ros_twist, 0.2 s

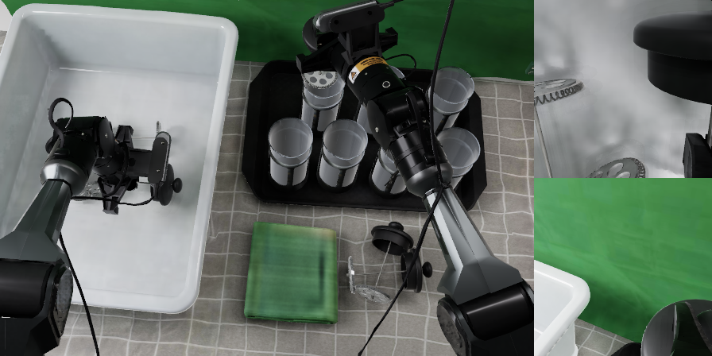R 602 -20 284, 86 39 -33, 41 -91 -1, 26. L 430 287 50, 15 -8 -99, -99 3 -15, 4. Camera 14 21 1014, 42 3 -91, 8 -100 0

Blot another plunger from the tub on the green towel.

right_twist: {linear: {x: -0.003, y: 0.000, z: -0.001}, angular: {x: 0.00, y: 0.00, z: 0.00}}
right_gripper: {position: 0.000}
left_twist: {linear: {x: 0.002, y: 0.000, z: 0.103}, angular: {x: 0.00, y: -0.09, z: -0.02}}
left_gripper: {position: 0.000}
